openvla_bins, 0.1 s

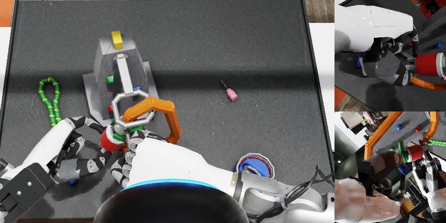R -52 69 695, -49 -24 84, -86 -2 -51, 14, tips 5 87 180, -5 118 177, -14 82 116, -32 84 115, -51 89 116. L -99 56 779, 91 -3 41, 22 88 -43, 29, tips -3 -80 182, -12 -125 180, -21 -81 116, -38 -83 114, -56 -87 113. Camera 861, 3 -42 -91

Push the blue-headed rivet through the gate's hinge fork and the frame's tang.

128 128 128 128 128 128 0 128 128 128 128 128 128 128 128 128 128 128 128 128 128 128 128 128 128 128 128 128 0 128 128 128 128 128 128 128 128 128 128 128 128 128 128 128
